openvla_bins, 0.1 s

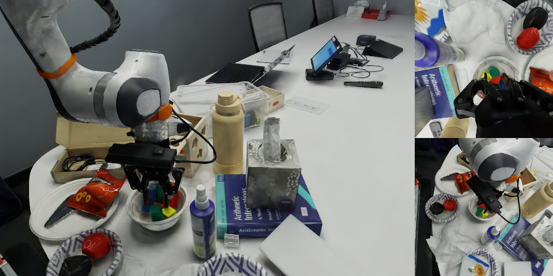R -121 153 679, 0 93 37, -98 -7 18, 48. Camera 558, -4 -85 -53

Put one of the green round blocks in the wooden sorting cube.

128 130 129 128 128 128 141
